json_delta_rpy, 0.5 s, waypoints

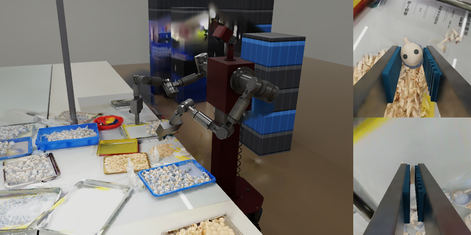R 516 -306 67, 4 8 -100, -49 -87 -9, 5. L 429 -19 58, 20 -59 -78, -93 -36 3, 22. Camera 942 1681 839, -32 -88 -34, -94 34 0

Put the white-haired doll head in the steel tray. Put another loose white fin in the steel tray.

{"right": {"position": {"x": 0.0, "y": -0.2, "z": 0.0}, "grip": 0.02}, "left": {"position": {"x": -61.8, "y": -146.1, "z": -0.7}, "rotation": {"roll": -7.8, "pitch": -3.3, "yaw": -7.5}, "grip": 0.16}}
